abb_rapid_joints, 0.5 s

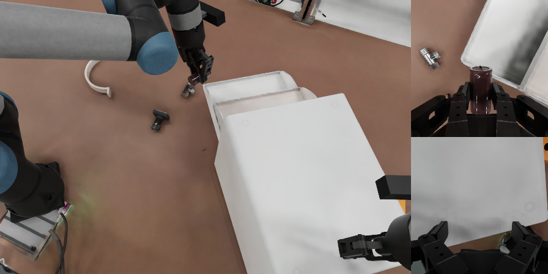R joints -203 -117 117 -88 -90 17, 141 -239 322, -3 -2 -100, 39 -92 1, 85. L joints -177 -80 107 -121 -105 -18, 442 217 197, -13 -23 -96, -41 -88 26, 28. Camera -1 -1 832, 39 18 -90, 41 -91 0
T_ROB_R: MoveAbsJ [-203.2,-116.8,116.7,-88.1,-89.9,16.6], vmax, fine, tool0;
T_ROB_R: g_MoveTo 84.9;
T_ROB_L: MoveAbsJ [-176.6,-80.2,107.5,-121.0,-105.0,-18.1], vmax, fine, tool0;
T_ROB_L: g_MoveTo 27.9;

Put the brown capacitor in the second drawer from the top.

T_ROB_L: MoveAbsJ [-187.8,-79.3,97.1,-114.4,-108.2,-27.4], vmax, fine, tool0;
T_ROB_L: g_MoveTo 0.3;
